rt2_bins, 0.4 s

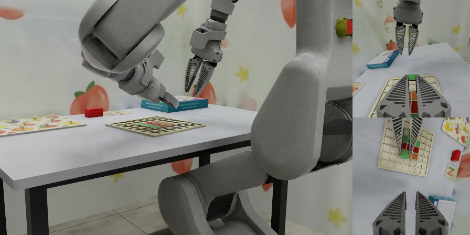R 529 -110 99, 31 14 -94, 88 32 34, 29. L 474 19 72, 32 -84 -43, -95 -25 -20, 21. Camera -440 707 230, 78 -60 -18, -61 -79 1

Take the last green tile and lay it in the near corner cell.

0 128 128 128 128 128 128 194 105 167 121 125 143 119 227
